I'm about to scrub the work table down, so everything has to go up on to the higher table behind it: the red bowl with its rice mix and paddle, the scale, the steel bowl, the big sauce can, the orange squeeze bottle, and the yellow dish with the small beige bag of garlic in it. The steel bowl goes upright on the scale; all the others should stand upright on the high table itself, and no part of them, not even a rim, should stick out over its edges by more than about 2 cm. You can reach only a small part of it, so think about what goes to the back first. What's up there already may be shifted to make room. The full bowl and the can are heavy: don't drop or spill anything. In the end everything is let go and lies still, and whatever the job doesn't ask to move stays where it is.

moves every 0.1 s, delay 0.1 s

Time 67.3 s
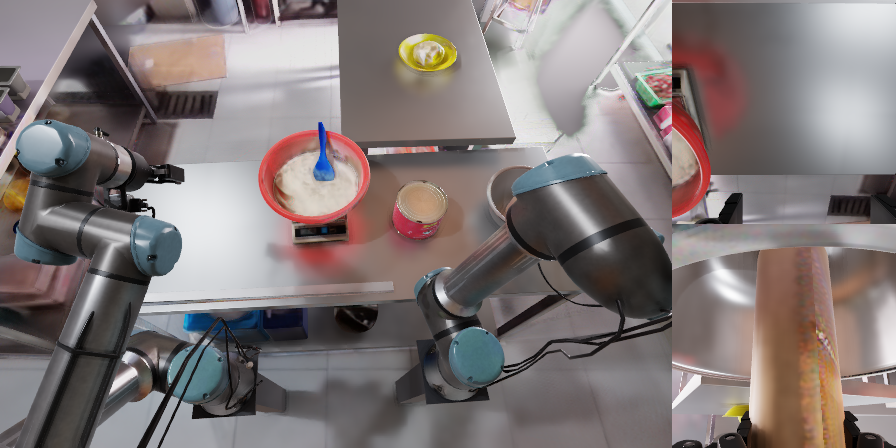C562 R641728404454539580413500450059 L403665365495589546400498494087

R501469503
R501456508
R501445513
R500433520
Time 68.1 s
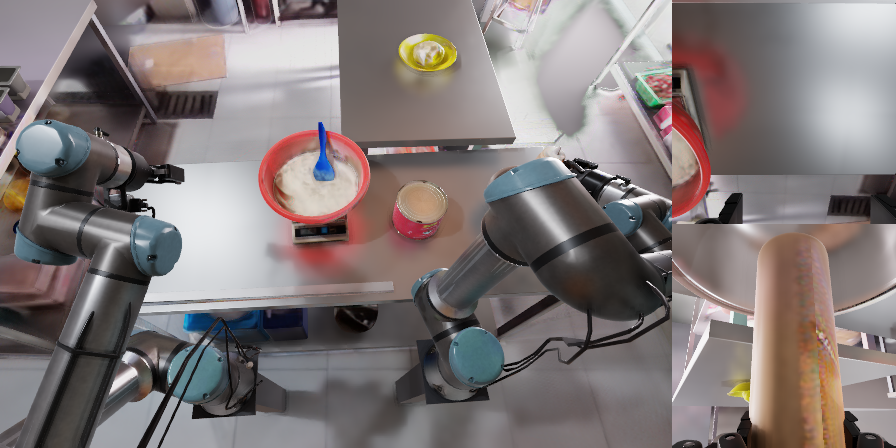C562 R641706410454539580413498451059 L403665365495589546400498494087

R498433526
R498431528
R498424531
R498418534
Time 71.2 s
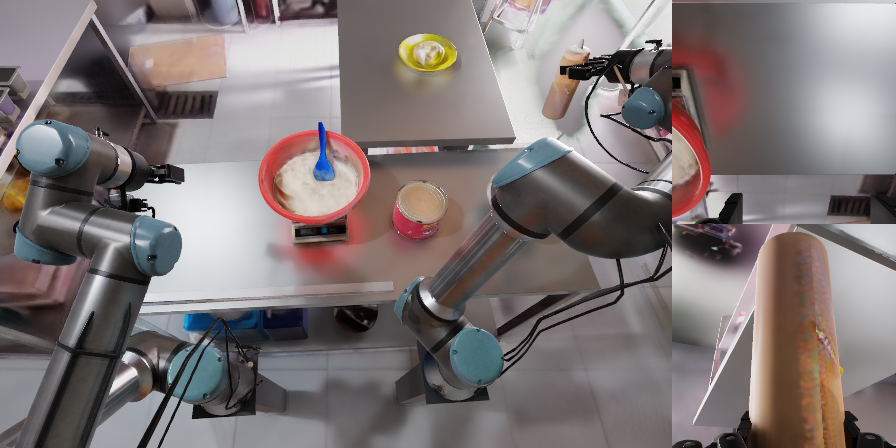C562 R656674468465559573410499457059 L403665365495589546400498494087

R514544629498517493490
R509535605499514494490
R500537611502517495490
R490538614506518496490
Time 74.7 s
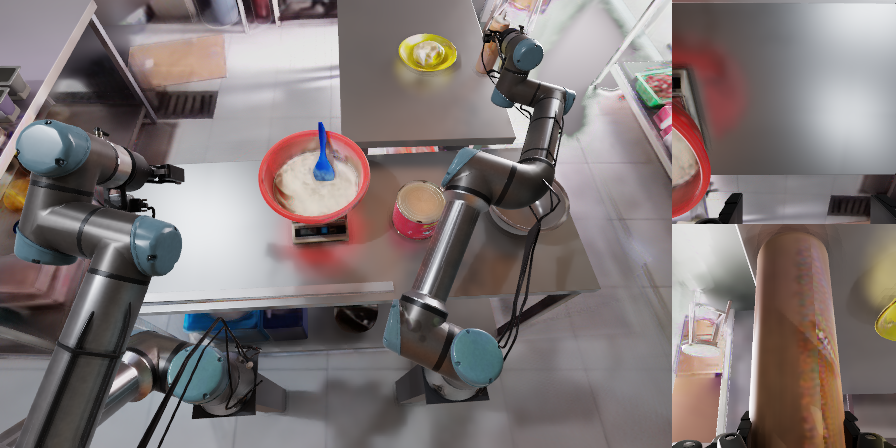C562 R637705550505539592400500505059 L403665365495589546400498494087

R500505500
R500505500
R500504500
R500504499
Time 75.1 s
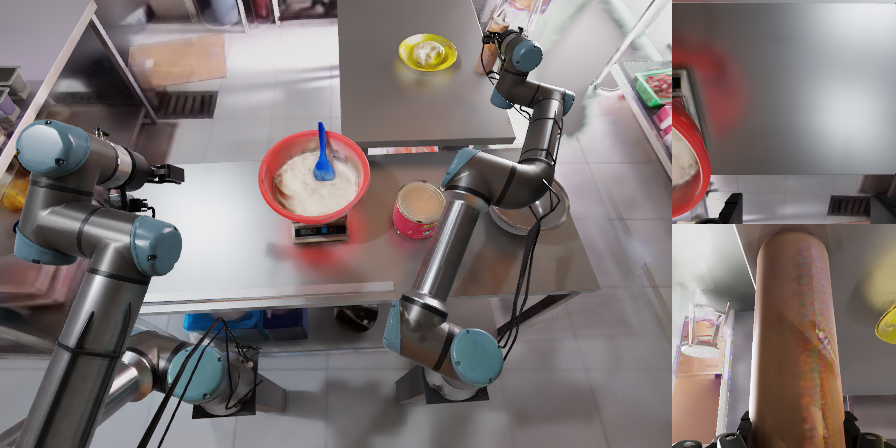C562 R637707550505539592400500505059 L403665365495589546400498494087

R500504499
R500503500
R500503500
R500502500
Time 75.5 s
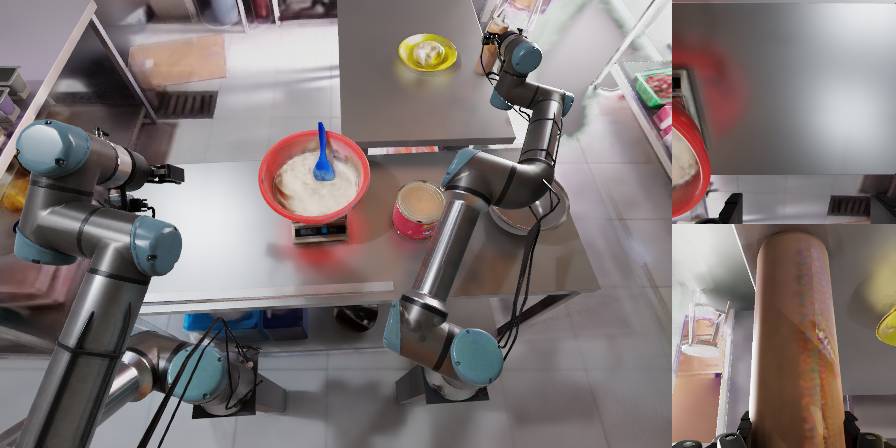C562 R637707550505539592400500505059 L403665365495589546400498494087

R500502500
R500502500
R500502500
R500502500
R500502500
R500502500
R500502500499501500529
R500502500499501500529
R500497494499501500529
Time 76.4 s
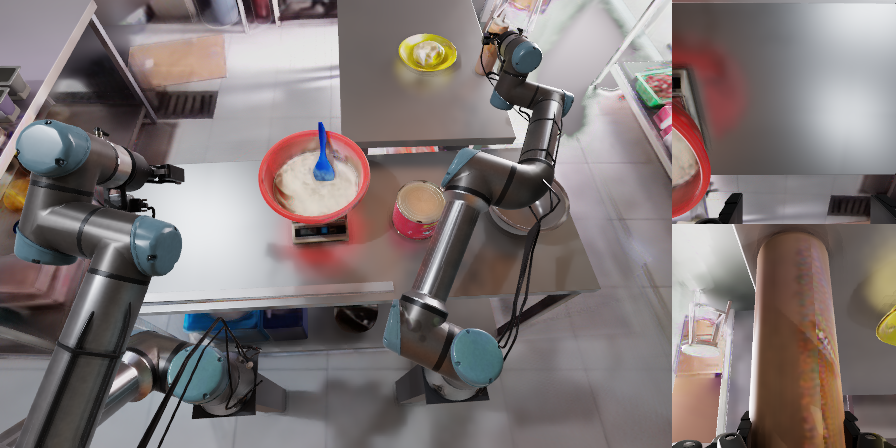C562 R637707550505539592400500506059 L403665365495589546400498494087

R499491488499500500529
R498479478499500500526
R498465470500500500510
R496454459
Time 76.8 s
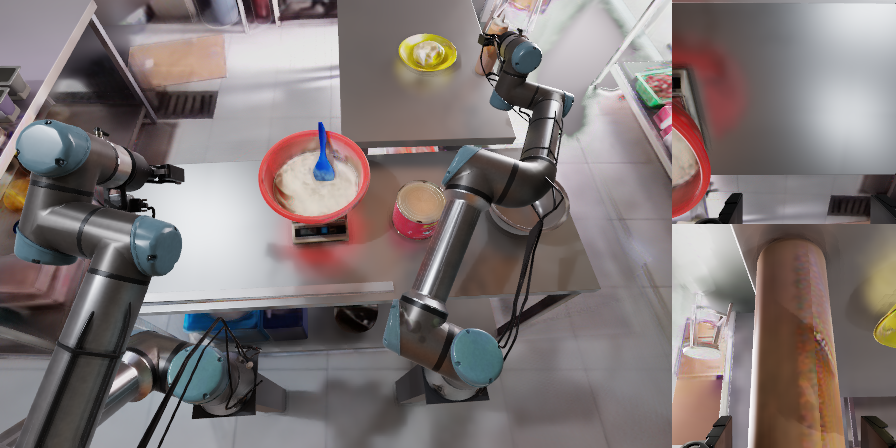C562 R636706547505540592400500506088 L403665365495589546400498494087

R493445451
R490438445500500500467
R488433441500500500467
R490448454500500500467
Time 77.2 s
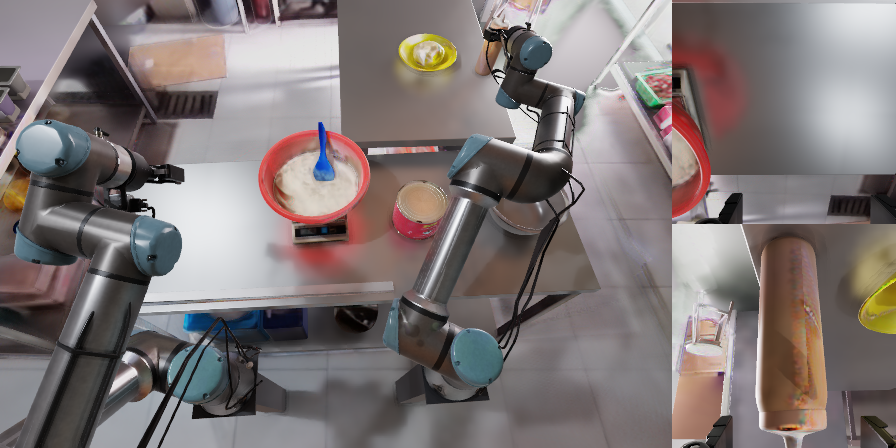C562 R635692535505540592400500506088 L403665365495589546400498494087

R489447453
R489445452500500500479
R491456462500500500494
R494468472
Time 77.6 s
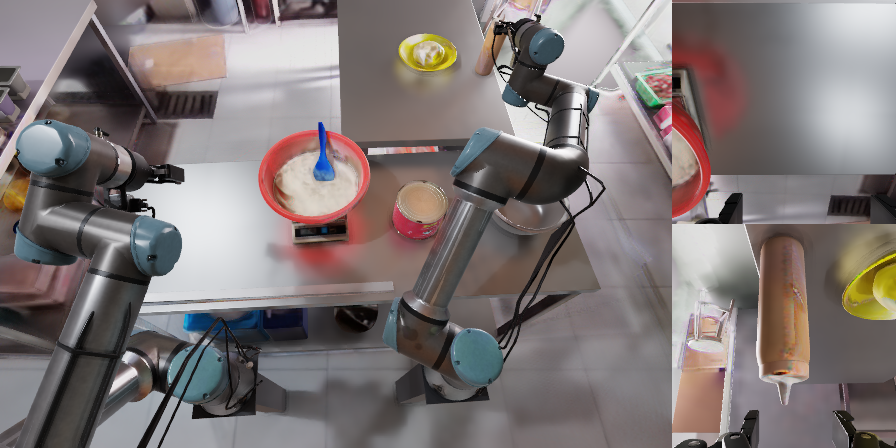C562 R632680524505540592400500506055 L403665365495589546400498494087

R496481483
R498490491
R499494495
R500496498
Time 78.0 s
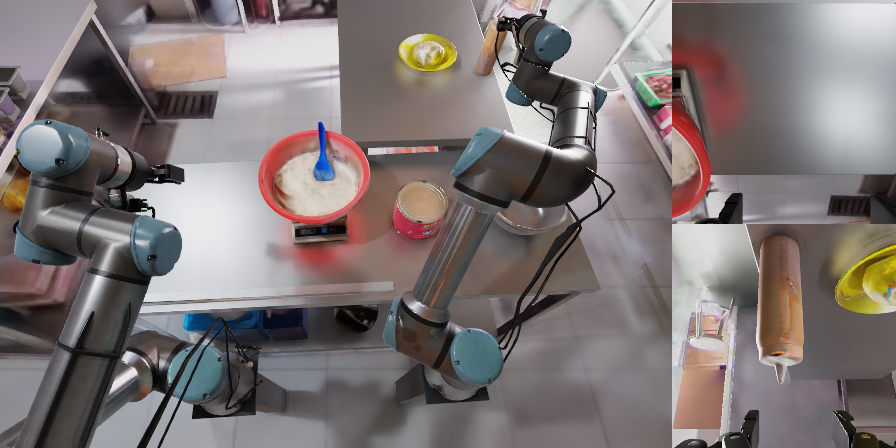C562 R631675520505540592400500506054 L403665365495589546400498494087

R500497499
hold
hold
hold
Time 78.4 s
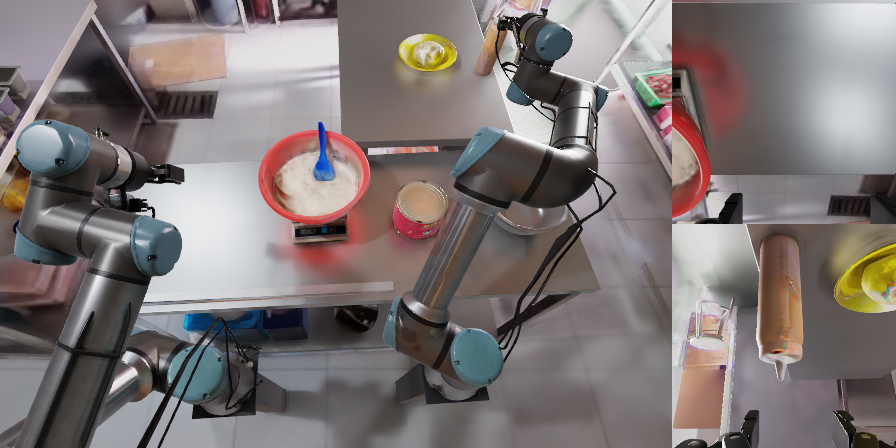C562 R631675520505540592400500506054 L403665365495589546400498494087

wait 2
L501501502
L505505508501500499500
L511510517502500497500
L519517528503500495500
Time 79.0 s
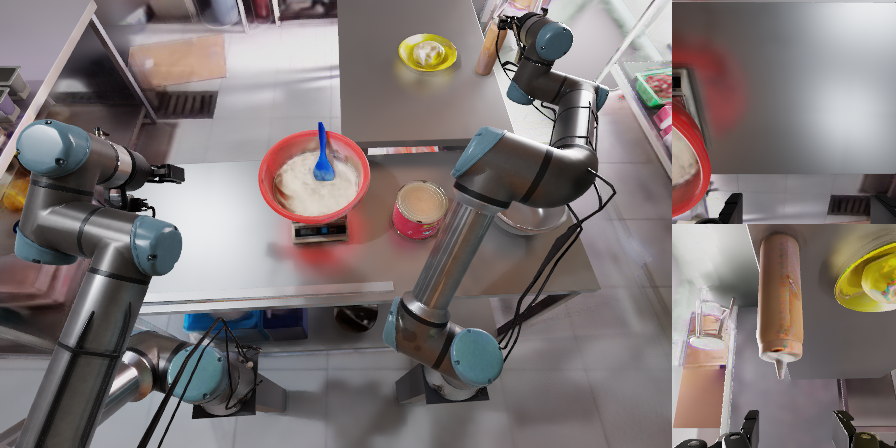C562 R631674520505540592400500506054 L403665366496588547400498494087

R500502500 L527525538505501493500
R500502500 L534532546506501491500
L540539552507502490500
L544544555508502488500
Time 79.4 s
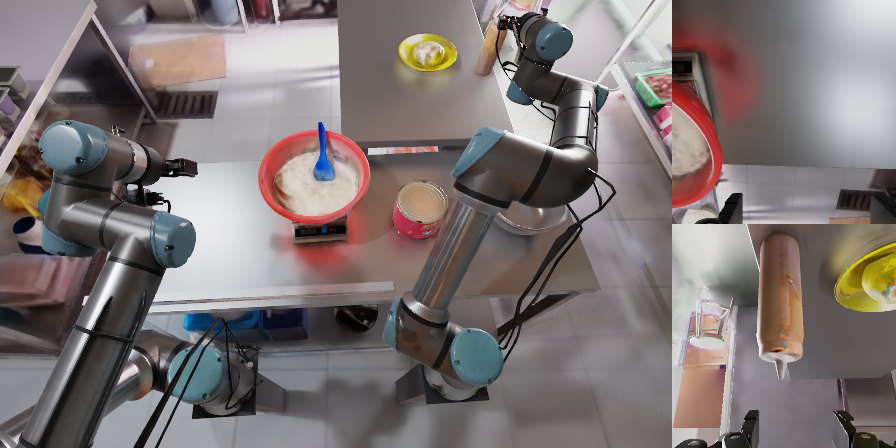C562 R631674520505539592400500506054 L409671375501586551400505495087

L548549555509502487500
L550553552509502486500
L551556547509503486500
L551557540509503485500
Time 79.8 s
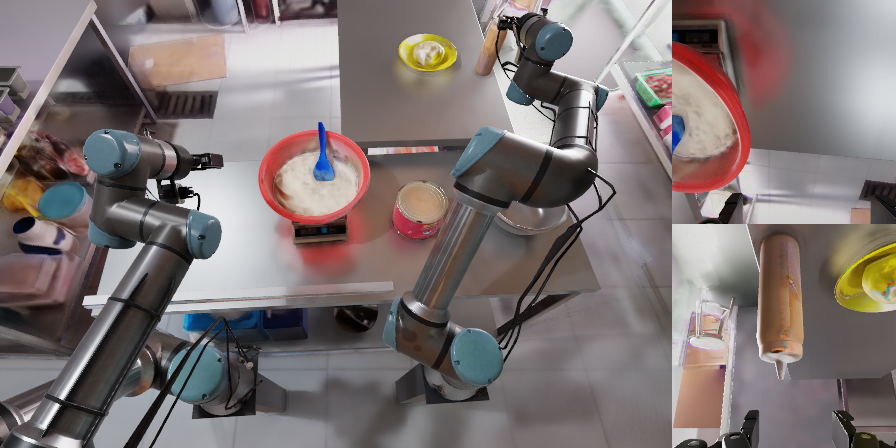C562 R631675520505540592400500506054 L421683389511581557401516497087

L549556533509504485500
L547554525509504485500
L543551517509504486500
L539546510508504486500
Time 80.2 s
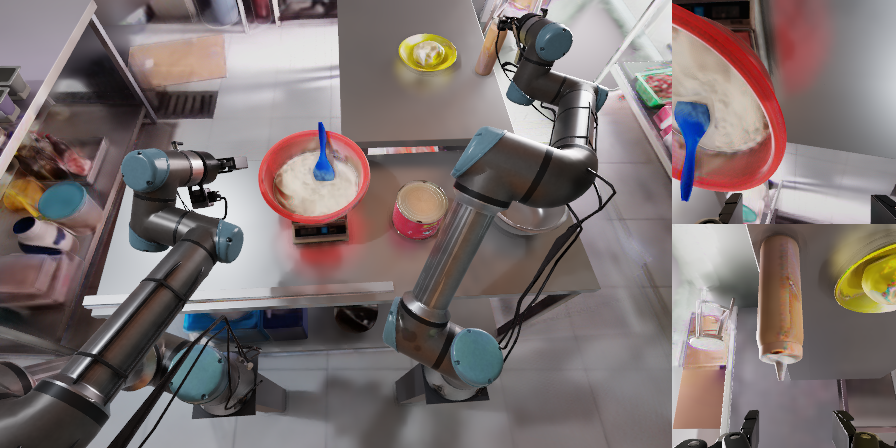C562 R631675520505540592400500506054 L431694396521575562404526501087

L535541504507504487500
L530536500506504489500
L525530497505504490500
L519523495504503492500
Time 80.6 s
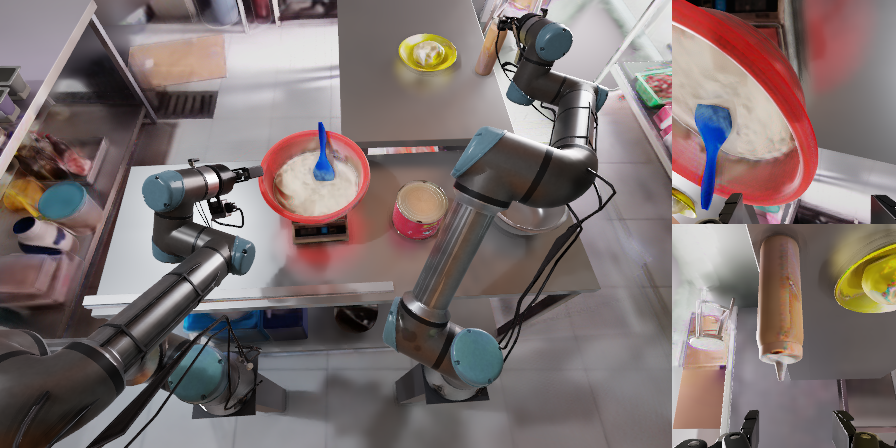C562 R631675520505540592400500506054 L439705399531568566407536506087

L514517495503502494500
L509511496502501496500
L505506498
L503503499
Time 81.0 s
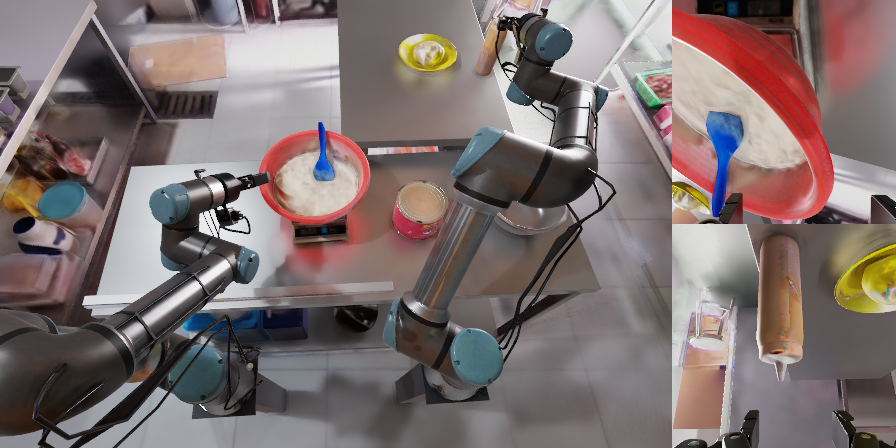C562 R631675520505540592400500506054 L443709398536564567409541509087

L502502499
hold
hold
hold
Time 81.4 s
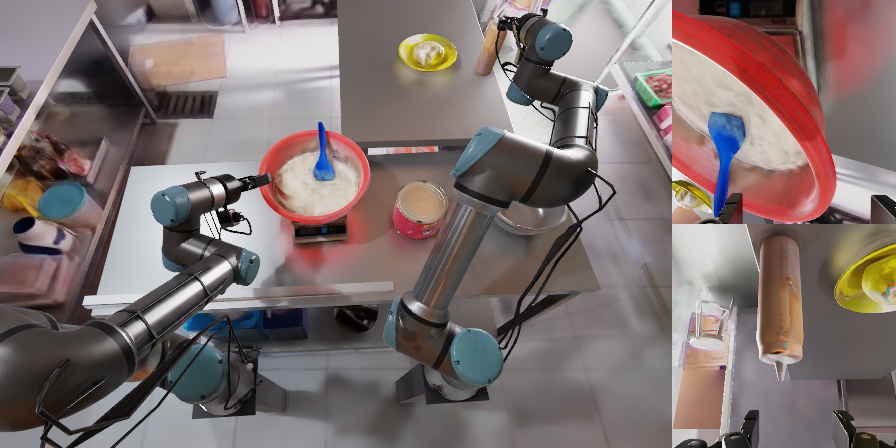C562 R631675520505540592400500506054 L444710397537564568410542509087

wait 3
R495500499
R480501495498498500500
R456503489496496501500
R427506479494494502500
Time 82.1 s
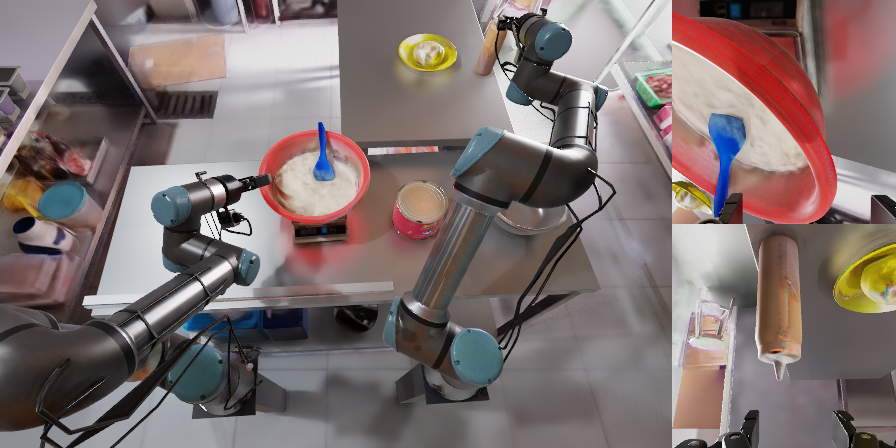C562 R629675519505540591400500505054 L444710397537564567410542509087

R398511467491492502500
R373515452489490503500
R395513458490492502500
R382518444489490502500
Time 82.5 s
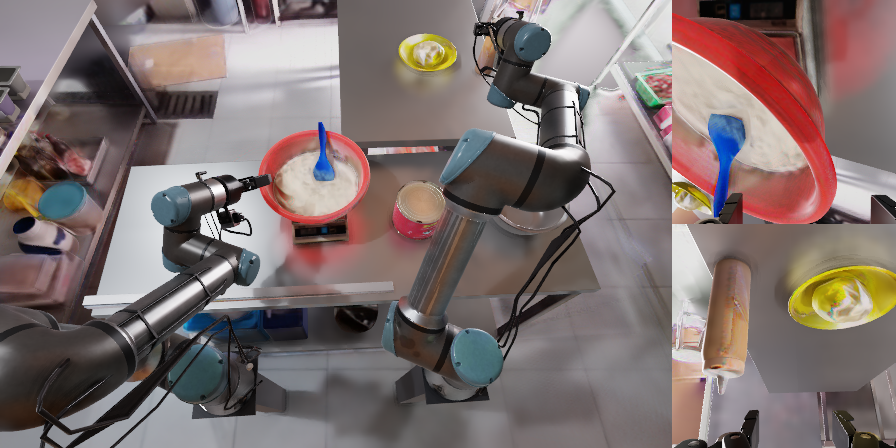C562 R608676512499546589400498500054 L444710397537564567410542509087

R371524427487489502500
R396521438490491501500
R382527419488489501500
R414521438491492501500
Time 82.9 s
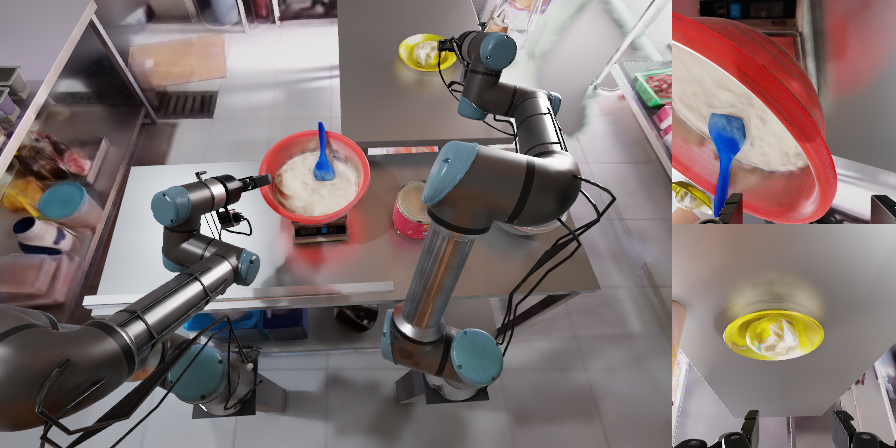C562 R580680498491554584400496492054 L444710397537564567410542509087

R400529417489490500500
R425523435491492500500
R411531412489490500500
R403539392487489499500
